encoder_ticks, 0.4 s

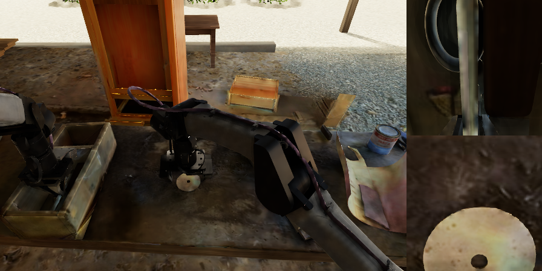R joints 45 156 146 -72 6 42, 398 60 18, 16 1 -99, 5 -100 0, 89. L joints 14 109 73 -53 0 13, 329 391 44, -1 0 -100, 1 -100 0, 9. Camera -83 13 558, 78 0 -62, 0 -100 0
2557,3828,3707,1224,2119,2522,89,2207,3294,2874,1441,2046,2198,9

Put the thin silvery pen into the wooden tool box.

2556,3835,3705,1228,2120,2522,89,2205,3305,2890,1431,2049,2199,0
